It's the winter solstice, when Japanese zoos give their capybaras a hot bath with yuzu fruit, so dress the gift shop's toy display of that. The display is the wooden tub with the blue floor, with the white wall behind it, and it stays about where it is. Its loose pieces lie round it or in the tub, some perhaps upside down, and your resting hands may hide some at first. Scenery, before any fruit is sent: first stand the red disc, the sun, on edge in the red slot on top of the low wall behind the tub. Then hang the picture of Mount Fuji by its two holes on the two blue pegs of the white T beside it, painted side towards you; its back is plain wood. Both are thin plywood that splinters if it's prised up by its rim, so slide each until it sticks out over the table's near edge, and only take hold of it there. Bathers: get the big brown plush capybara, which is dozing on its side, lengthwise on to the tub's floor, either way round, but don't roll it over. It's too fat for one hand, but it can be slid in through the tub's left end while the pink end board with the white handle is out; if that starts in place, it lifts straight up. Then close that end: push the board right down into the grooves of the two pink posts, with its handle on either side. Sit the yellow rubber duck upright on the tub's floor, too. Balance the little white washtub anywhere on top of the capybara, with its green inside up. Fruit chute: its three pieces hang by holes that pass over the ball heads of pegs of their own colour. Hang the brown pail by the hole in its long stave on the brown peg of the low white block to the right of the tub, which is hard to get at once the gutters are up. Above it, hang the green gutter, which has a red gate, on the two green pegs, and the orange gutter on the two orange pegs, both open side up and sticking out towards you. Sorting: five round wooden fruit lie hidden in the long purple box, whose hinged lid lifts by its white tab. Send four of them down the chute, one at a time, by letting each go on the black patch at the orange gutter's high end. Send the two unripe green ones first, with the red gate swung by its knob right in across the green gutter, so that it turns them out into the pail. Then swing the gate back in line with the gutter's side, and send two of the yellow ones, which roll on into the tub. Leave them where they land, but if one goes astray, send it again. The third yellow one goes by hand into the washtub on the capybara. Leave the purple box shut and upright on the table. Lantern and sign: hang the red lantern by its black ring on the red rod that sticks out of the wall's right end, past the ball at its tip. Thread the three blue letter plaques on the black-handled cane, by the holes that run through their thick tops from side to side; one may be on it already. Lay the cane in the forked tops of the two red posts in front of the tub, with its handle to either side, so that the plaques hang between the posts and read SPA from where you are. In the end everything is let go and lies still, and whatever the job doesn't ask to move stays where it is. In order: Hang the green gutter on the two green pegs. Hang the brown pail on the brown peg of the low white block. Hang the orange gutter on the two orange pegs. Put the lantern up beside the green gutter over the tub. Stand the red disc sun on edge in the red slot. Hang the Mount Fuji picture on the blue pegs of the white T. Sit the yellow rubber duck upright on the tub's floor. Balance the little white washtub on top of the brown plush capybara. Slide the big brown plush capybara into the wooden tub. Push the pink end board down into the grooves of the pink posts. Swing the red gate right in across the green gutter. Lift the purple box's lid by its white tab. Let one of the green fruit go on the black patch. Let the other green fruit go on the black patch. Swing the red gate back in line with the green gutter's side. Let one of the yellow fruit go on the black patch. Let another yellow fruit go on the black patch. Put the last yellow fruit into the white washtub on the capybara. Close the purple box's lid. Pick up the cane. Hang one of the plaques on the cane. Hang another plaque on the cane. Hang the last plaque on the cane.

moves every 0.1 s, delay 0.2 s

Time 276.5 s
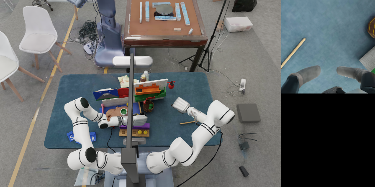C558 R566774381496599516422487562026e594678328 L497785371501580560595518475041e420693347

L498517486495510500500
L498517486495510499500
L499521480491511498500
L499518484494510499500
L500515486495509499500
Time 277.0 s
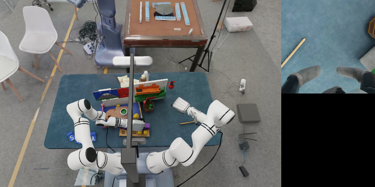C558 R566774381496599516422487562026e594678328 L496795362511588546590511458041e422698348

L500515485494509499500
L499515485495509499500
L500511490496507499500
L500509492496505499500
L500507493497504500500
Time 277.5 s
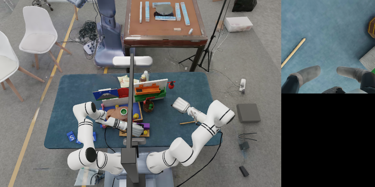C558 R566774381496599516422487562026e594678328 L495803355517592535584505446041e426705348

L499506494498504500500
L499505495498504499500
L500504495498503499500
L499505495498503499500
L499505495498503500500
